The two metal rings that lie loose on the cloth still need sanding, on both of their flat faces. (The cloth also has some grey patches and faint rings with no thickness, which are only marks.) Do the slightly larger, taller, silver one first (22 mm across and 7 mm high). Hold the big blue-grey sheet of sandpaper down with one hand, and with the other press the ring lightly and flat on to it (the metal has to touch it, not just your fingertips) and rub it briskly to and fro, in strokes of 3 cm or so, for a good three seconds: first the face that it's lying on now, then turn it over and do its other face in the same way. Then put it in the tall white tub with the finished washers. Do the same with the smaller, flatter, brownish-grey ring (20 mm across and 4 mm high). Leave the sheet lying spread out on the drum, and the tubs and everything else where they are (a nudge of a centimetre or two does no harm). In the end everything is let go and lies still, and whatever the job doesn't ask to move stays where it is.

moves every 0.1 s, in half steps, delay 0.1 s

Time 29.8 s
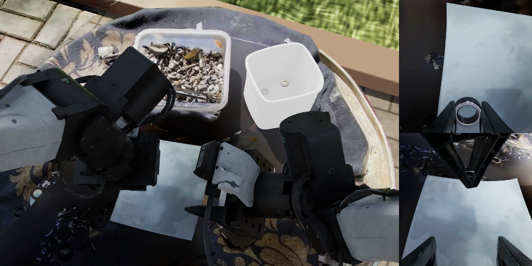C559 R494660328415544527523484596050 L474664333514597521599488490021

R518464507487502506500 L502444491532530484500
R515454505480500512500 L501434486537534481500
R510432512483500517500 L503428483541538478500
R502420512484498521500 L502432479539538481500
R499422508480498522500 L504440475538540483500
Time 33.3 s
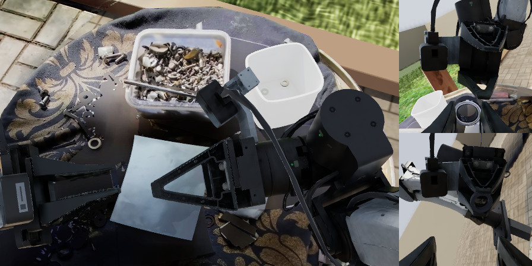C559 R485619308402497482490591540050 L476621312598491516518536408021

R492494514498510502500 L518472478515514495500
R497496515498510502500 L514472479513514496500
R496498513498508502500 L514472479514514497500
R496498513500508502500 L514472479514514497500
R496500513498508500500 L512472477514512497500
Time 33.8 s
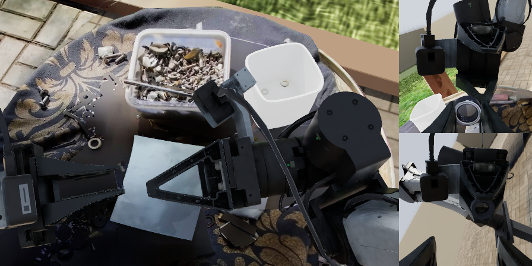C559 R485619309402497482490591540050 L477620312598491515517536408021

R496500513500508500500 L512472477513512496500
R496500513500508500500 L512472477513512496500
R496498511502508502500 L512472477513512496500
R496496511503508504500 L512474477514512497500
R496496511503508504500 L512474477514512497500
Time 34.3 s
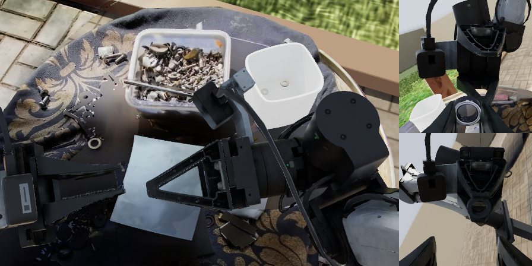C559 R484619309402497482490592539050 L477620312598491515517536408021

R496498511500508502500 L512474477513512496500
R496502513498508500500 L512472477513512496500
R496502513500508500500 L512474477511512496500
R496502513500508500500 L512476477512512498500
R496500511500508502500 L512476477512512498500
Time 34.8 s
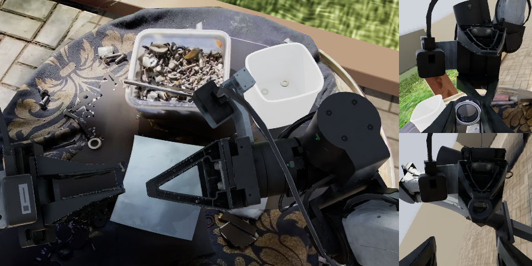C559 R484619309402497482490592539050 L477620312598490515517537409021

R498498511502508502500 L512474477512512498500
R498498511502508502500 L512472477513512496500
R498498511500508502500 L512472477513512496500
R498498511500508502500 L512472477513512496500
R496500511500508502500 L512474477512512498500
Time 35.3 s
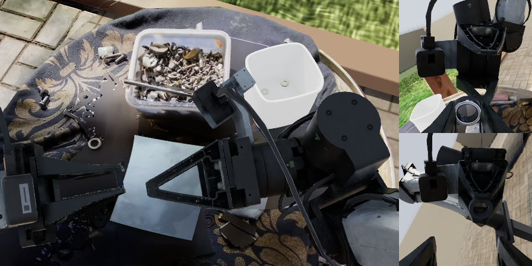C559 R484619309402497483490591539050 L477620312598491515517537409021

R496500511500508502500 L512474477512512498500
R498500511500508500500 L512472477513512496500
R498500513500508500500 L512468477515512495500
R498500511500508502500 L512470477513512496500
R498496511504508501500 L512472477513512496500
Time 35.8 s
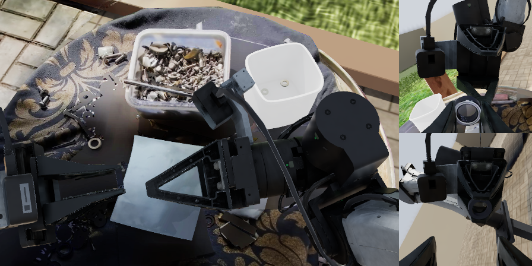C559 R484619309402497483490592538050 L477620312598491515517536408021

R498498511502508502500 L512472477513512496500
R498498511502508502500 L512472477513512496500
R498494511505508503500 L512474477512514498500
R498494511505508503500 L512474477512514498500
R498496511502508502500 L512474477512512498500
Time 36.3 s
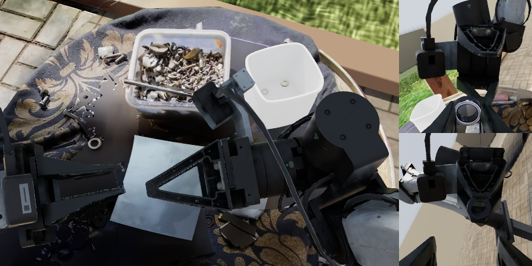C559 R484619309402497483490592539050 L477620312598491515517536408021

R498496511502508502500 L512472477513512496500
R498496511502508502500 L512470477513512496500
R498496511502508502500 L512470477513512496500
R498496511502508502500 L512472477513512496500
R498496511502508502500 L512472477513512496500
